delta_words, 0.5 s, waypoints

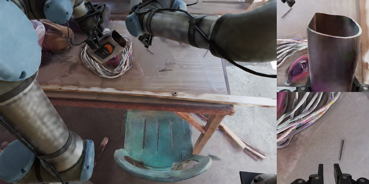R 10 673 749, -8 99 6, 63 0 78, 20. L -195 590 658, 28 96 -3, -10 0 -100, 57. Camera 764, -5 82 56, 100 6 0

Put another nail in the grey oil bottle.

R right 20 down 78 away 35 tipnear 4 cw 10 tipright 4 open 1 L right 0 close 41
